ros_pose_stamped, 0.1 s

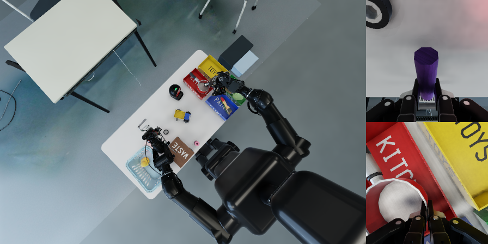R 515 -352 85, 28 -7 -96, -52 -85 -9, 5. L 565 220 75, 49 3 -87, -4 100 1, 22. Camera 385 66 1047, 7 -7 -100, -71 -71 0
right_pose: {position: {x: 0.5151, y: -0.3522, z: 0.0852}, orientation: {x: -0.951, y: 0.274, z: -0.144, w: 0.005}}
right_gripper: {position: 0.0053}
left_pose: {position: {x: 0.5647, y: 0.2196, z: 0.0746}, orientation: {x: -0.019, y: 0.967, z: 0.009, w: 0.255}}
left_gripper: {position: 0.0220}

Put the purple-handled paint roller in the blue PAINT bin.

right_pose: {position: {x: 0.5094, y: -0.3447, z: 0.0635}, orientation: {x: -0.953, y: 0.272, z: -0.136, w: -0.009}}
right_gripper: {position: 0.0000}
left_pose: {position: {x: 0.5661, y: 0.2197, z: 0.0764}, orientation: {x: -0.020, y: 0.966, z: 0.009, w: 0.256}}
left_gripper: {position: 0.0000}
